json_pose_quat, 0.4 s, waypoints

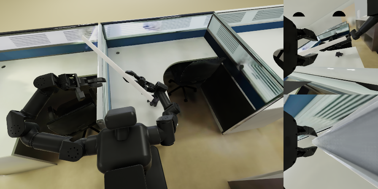R 567 -54 353, 38 84 39, 20 -49 85, 46. L 435 108 445, 36 -80 -49, 19 57 -80, 60. Camera -225 -68 1200, 56 -9 -83, -17 -99 -1
{"right": {"position": [0.567, -0.054, 0.353], "rotation": [0.015, 0.221, 0.507, 0.833], "gripper": 0.046}, "left": {"position": [0.435, 0.108, 0.445], "rotation": [0.207, -0.002, 0.862, -0.462], "gripper": 0.060}}

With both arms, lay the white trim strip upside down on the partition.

{"right": {"position": [0.560, -0.004, 0.365], "rotation": [-0.178, 0.294, 0.378, 0.860], "gripper": 0.000}, "left": {"position": [0.455, 0.157, 0.444], "rotation": [0.204, -0.032, 0.817, -0.539]}}
